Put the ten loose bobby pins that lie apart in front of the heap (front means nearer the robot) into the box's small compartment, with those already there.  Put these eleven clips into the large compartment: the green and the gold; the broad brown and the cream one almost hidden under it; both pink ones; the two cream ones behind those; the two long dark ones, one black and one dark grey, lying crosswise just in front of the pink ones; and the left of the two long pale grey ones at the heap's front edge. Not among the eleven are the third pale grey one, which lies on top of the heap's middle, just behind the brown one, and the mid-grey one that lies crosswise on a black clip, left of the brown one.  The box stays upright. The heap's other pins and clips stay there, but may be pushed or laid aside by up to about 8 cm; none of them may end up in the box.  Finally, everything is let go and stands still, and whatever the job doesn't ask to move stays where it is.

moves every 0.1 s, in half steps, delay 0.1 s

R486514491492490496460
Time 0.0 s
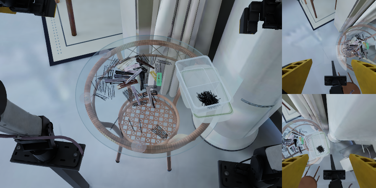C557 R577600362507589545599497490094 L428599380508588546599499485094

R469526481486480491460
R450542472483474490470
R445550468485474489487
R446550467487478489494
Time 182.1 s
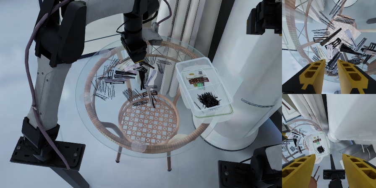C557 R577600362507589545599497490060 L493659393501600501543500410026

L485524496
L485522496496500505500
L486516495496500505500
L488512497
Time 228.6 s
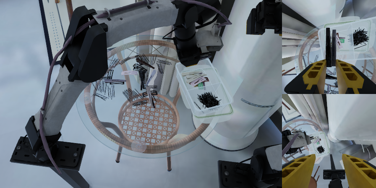C557 R577600362507589545599497490060 L541644378529594516513512402019

L510610507493488515500
L501598512495490514500
L493590510495492516500
L489586508494494519500
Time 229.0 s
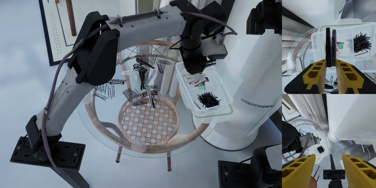C557 R577600362507589545599497490060 L545652377529595514516510402019

L486588508494496522500
L489580508494496519500
L493566510497496517500
L493556510498498514500
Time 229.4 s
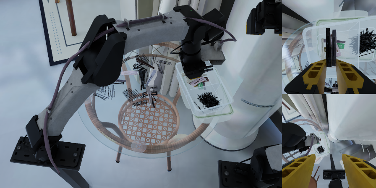C557 R577600362507589545599497490060 L545658376523597511517508402019

L493544510499498513500
L490536510499498513500
L490536510500498510500
L493542510501498509500
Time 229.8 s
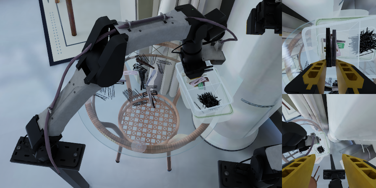C557 R577600362507589545599497490060 L545658376522597510517507402019

L490546510501498512500
L490546510501498512500
L490546510501498512500
L490546510500498510500
L491546509500498510500
L490546510500498510500
L490546510501498512500
L490546510501498512500
L490546510501498512500
L490546510500498510500
L490546510500498510500
L490546510500498510500
L490546510501498512500
L490546510501498512500
L490544507500498510500
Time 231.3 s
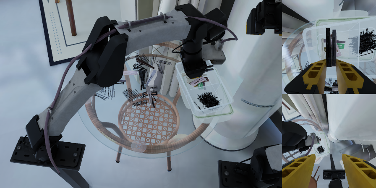C557 R577600362507589545599497490060 L545658376522597511517507402019

L491538509500498510500
L491536509501498509500
L491536509501498509500
L491534509501498509500
L491534509500498507500
L491534509500498507500
L490534507500498507500
L492534506499498508500
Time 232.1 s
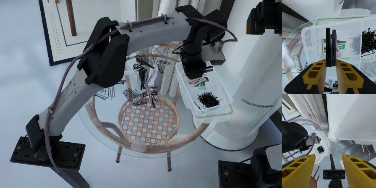C557 R577600362507589545599497490060 L545659377521597511517507402019

L489536505500498510500
L489534505500498510500
L489548505500498510500
L489564505500498510500
L489564505500498510500
L480562500498498514500
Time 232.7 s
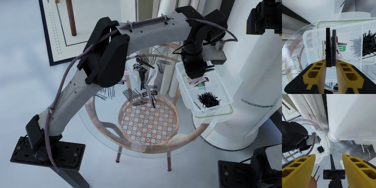C557 R577600362507589545599497490060 L546660377523597512517508402019

L481552501497498512514
L481550501498498511512
L481548501498498511506
L481546501497498512500
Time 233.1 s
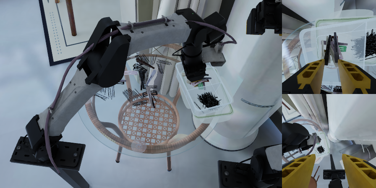C557 R577600362507589545599497490060 L546661377523597511517508402031

L484540502498498511500
L484540502498498511500
L485502503502498503500
L488464504508498497500
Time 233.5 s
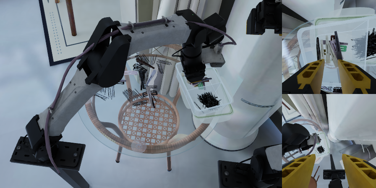C557 R577600362507589545599497490060 L546662377523597511517508402031

L486420505512500489500
L489372508517502483500
L455368516515504489500
L418392523508506504500
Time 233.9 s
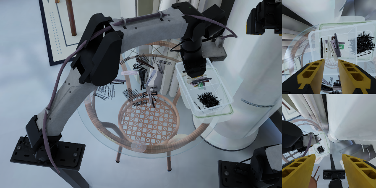C557 R577600362507589545599497490060 L545651377527595514517510402031

L402444529502508513500
L399482539499508518500
L402504532497508522500
L429510515496508518500
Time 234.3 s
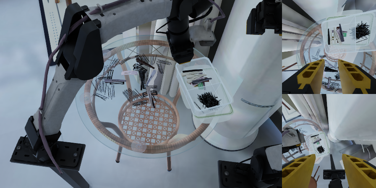C557 R577600362507589545599497490060 L531640380523596514515511402031

L432510512496510515500
L421510513496510515500
L401510518493510518500
L425506515495508514500
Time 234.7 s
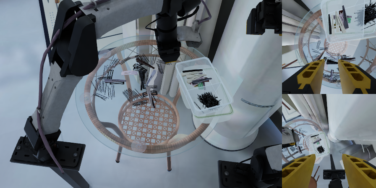C557 R577600362507589545599497490060 L521643382515598509511508401031

L425506513497510510500
L420510509497510510500
L406510514497512510500
L430506516499508506500
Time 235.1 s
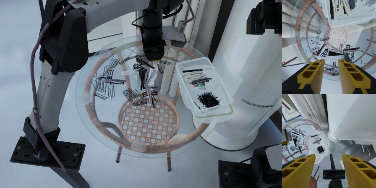C557 R577600362507589545599497490060 L509644384509599506508505400031

L431514514499510506500
L425524510498512507500
L411530510497512510500
L431520511498508507500
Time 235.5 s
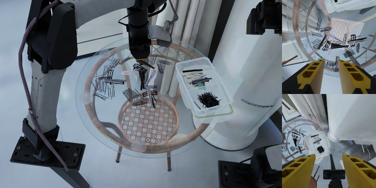C557 R577600362507589545599497490060 L498646387507600505505504400031

L446534507499510508500
L456546505499512508500
L454554501495510511500
L458540501497508510500
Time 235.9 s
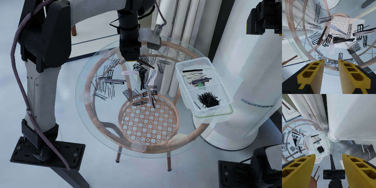C557 R577600362507589545599497490060 L491651389505600503502503400031

L468538501497506510500
L476540498496504508500
L476544498494502509500
L476546495493502510500
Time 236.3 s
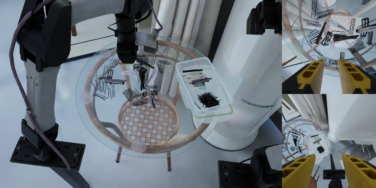C557 R577600362507589545599497490060 L489655389504600503500503400031

L476548495493502510500
L476550495493502510500
L475554493491502511500
L475556493489502513500
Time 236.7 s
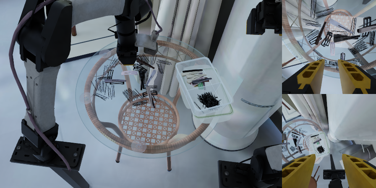C557 R577600362507589545599497490060 L489656389504600503499503400031

L475556493489500513500
L475548493491500511500
L475542493493500510500
L476538495493500510500
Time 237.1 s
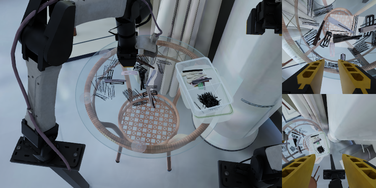C557 R577600362507589545599497490060 L489659389503600502499502400031

L476536495493500510500
L476536495493500510500
L476536495493500510500
L476536495493500510500
L479532495494500509500
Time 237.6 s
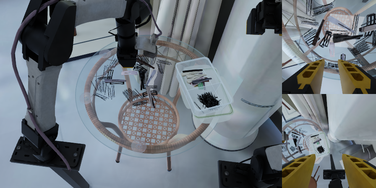C557 R577600362507589545599497490060 L488660389502600501499501400031

L486520498498502507500
L494506499
L498502501
hold
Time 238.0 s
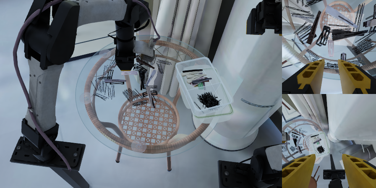C557 R577600362507589545599497490060 L486663388499600499499499400031

hold
L498514501
L498526501500498500500
L496534498
L495538496
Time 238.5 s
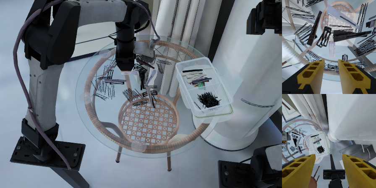C557 R577600362507589545599497490060 L487665389499600500499500400031

L495526496
L495522496
L496520498
L497522500
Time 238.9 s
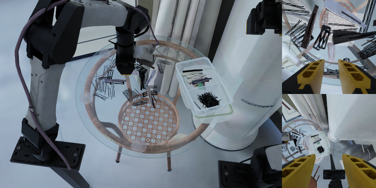C557 R577600362507589545599497490060 L486669388499600500499500400031

L496520498
L496520498
L496520498
L496520498
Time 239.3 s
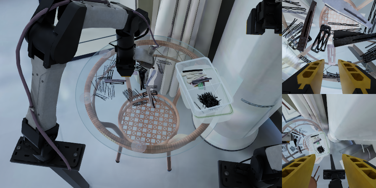C557 R577600362507589545599497490060 L486672389499600500499500400031

L498514497
L498508497
L499504498
L499504498
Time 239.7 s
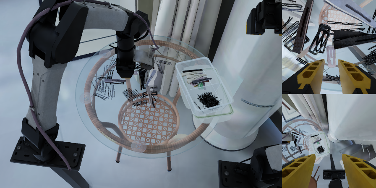C557 R577600362507589545599497490060 L486674388499600499499499400031

L499504498
L497504500
L499504498
L499504498
L499504498
L497504500
L499504498
L499504498500496500495
L499504498500496500495
L498504497497498500494
L498504497497498500494
L498504497497498500494
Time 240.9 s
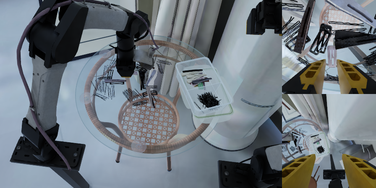C557 R577600362507589545599497490060 L486674389499600500499500400023

L499504496497498500494
L499504496497498500494
L499504496497498500494
L499504496497498500495
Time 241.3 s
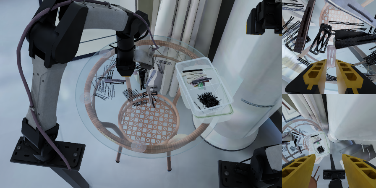C557 R577600362507589545599497490060 L486674389499600500499500400018

L499504496497498500495
L496482498497498500507
L490460500
L495436504
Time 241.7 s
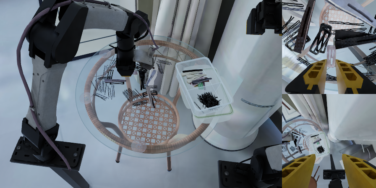C557 R577600362507589545599497490060 L485674388498600499500499400017

L511412515505500494500
L535406524513502491500
L544412520515502489500
L539430516513502488500
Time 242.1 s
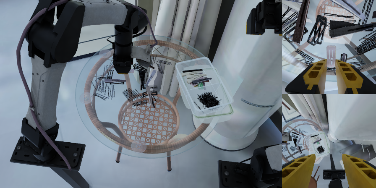C557 R577600362507589545599497490060 L483668387494600494501494400017

L532444514512502489500
L525452511510502490500
L525454511510502490500
L524456510510502490500
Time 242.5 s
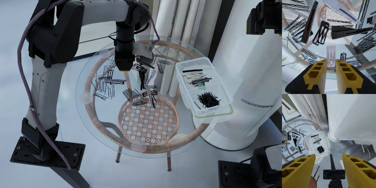C557 R577600362507589545599497490060 L485666388495600495501495400017

L524456510510502490500
L523456511510502490500
L524456510510502490500
L524456510510502490500
L523456511510502490500
L524456510510502490500
L524456510510502490500
L523456511510502490500
L523456511510502490500
L524456510510502490500
L524456510510502490500
L523456511510502490500
L524456510510502490500
L524456510510502490500
L524456510510502490500
L523456511510502490500
L524456510510502490500
L520460507509502491500
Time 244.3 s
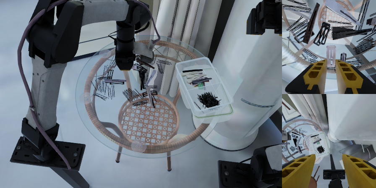C557 R577600362507589545599497490060 L485665388495600495502495400017

L518462507509502491500
L518462507509502491500
L518464507509502491500
L535438507512500489500
L551414505514496485500
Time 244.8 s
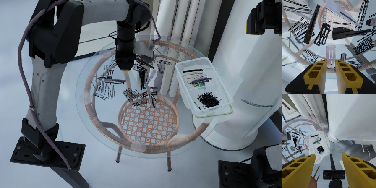C557 R577600362507589545599497490060 L486664388495600495502495400017

L574406503516494481500
L586410499515494479500
L591416493513494481500
L595436488509492481500
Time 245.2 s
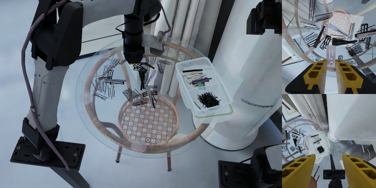C557 R577600362507589545599497490060 L495654388500600501503501400017

L597460481505492484500
L598484478502490486500
L567498480500492493500
L566500482500492493500
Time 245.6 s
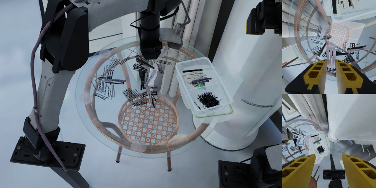C557 R577600362507589545599497490060 L510648386507600506506506400017

L575494485500492490500
L590494481502492489500
L569496482501494492500
L569498479503494488500
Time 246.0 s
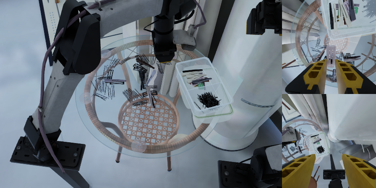C557 R577600362507589545599497490060 L521648384511599508509507401017

L576496482507492482500
L590494484510492476500
L569496482505494484500
L566502482505494484500
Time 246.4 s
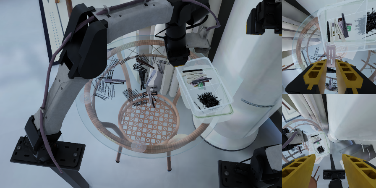C557 R577600362507589545599497490060 L532648381518598512512510401017

L575508485506494481500
L586514482507492480500
L563544478501494492500
L541558485497494500500
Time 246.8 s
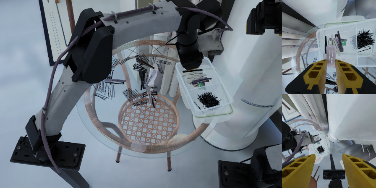C557 R577600362507589545599497490060 L543650378528594517515513402017

L521560495496494505500
L514550499498496504500
L511540502498496504500
L507532502498498507500
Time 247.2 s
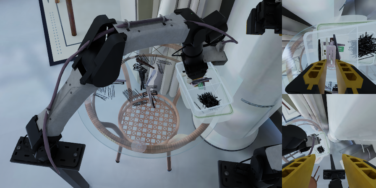C557 R577600362507589545599497490060 L547659376527595515517510402017

L504530502496498508500
L507522502498500507500
L510514503
L511508505501500502500
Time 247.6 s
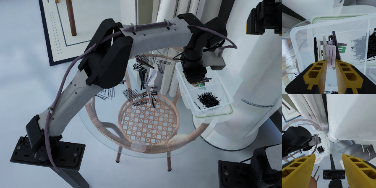C557 R577600362507589545599497490060 L546664376521597512517508402017

L509496506
L509488506
L508486504
L511490505
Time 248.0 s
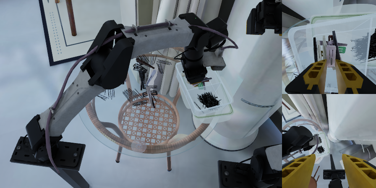C557 R577600362507589545599497490060 L547664376520597511517507402017

L508494504
L508494504
L507496502
L507498502
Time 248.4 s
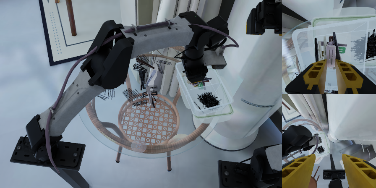C557 R577600362507589545599497490060 L547663376521597511517508402017

L507500502
L507498502
L507498502
L507498502
L507498502
L507498502
L504500502
L504500502
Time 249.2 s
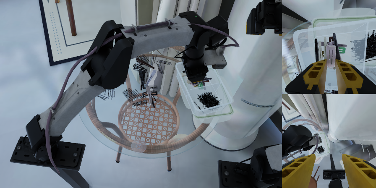C557 R577600362507589545599497490060 L547663376521597511517508402017

L504500502
L504500502
L504500502
L504500502
L504500502
L504500502
L504500502
L504500502
L504500502
L504500502
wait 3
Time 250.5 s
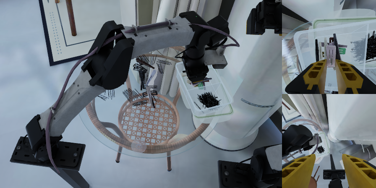C557 R577600362507589545599497490060 L548663377521597512517508402017

hold
hold
hold
L500500497500500500514
L500500497500500500509
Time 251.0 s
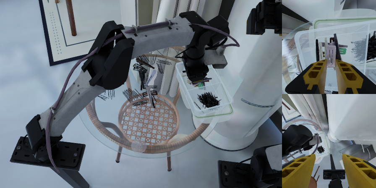C557 R577600362507589545599497490060 L548663377521597512518509402020

hold
hold
hold
hold
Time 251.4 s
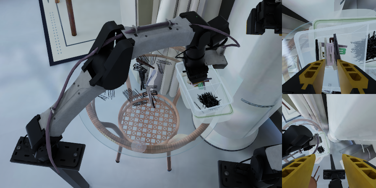C557 R577600362507589545599497490060 L548663377521597512518509402027

hold
L501476502504500492500
L503450500510500483500
L495410496510500480500
L488362494512500479500
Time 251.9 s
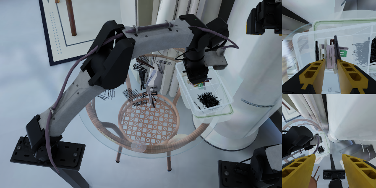C557 R577600362507589545599497490060 L548664377523596514518509402027

L470342482510500483500
L445354468502500493500
L429390460500500503533
L429424460498500507533
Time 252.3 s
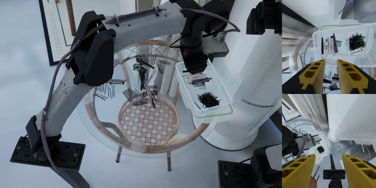C557 R577600362507589545599497490060 L543645374527595516518511402035

L433446462496500508516
L454460474
L460462479498500501500
L459462478
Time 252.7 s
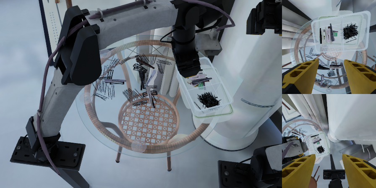C557 R577600362507589545599497490060 L535639369521597513518509402060

L455460476
L462458478500500497500
L467460482
L471468484
